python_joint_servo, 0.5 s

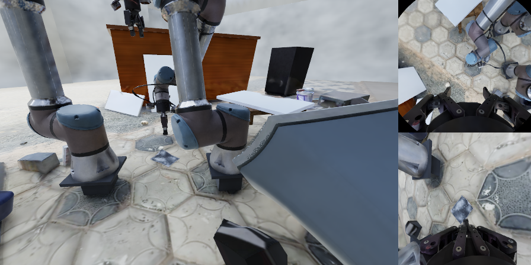R joints 110 -72 117 -106 -84 104, 289 27 122, -49 -7 -87, 87 7 -49, 0. L joints 65 -88 65 -69 -92 -100, 491 156 595, 3 -3 -100, -97 26 -4, 87. Camera -532 -89 479, 91 -7 -40, -8 -100 0
right.servo_j([1.917, -1.261, 2.047, -1.855, -1.463, 1.816])
right.gripper.move(0.000)
left.servo_j([1.129, -1.538, 1.127, -1.198, -1.597, -1.742])
left.gripper.move(0.087)

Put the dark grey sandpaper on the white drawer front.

right.servo_j([1.994, -1.234, 2.140, -2.063, -1.438, 1.865])
left.gripper.move(0.088)
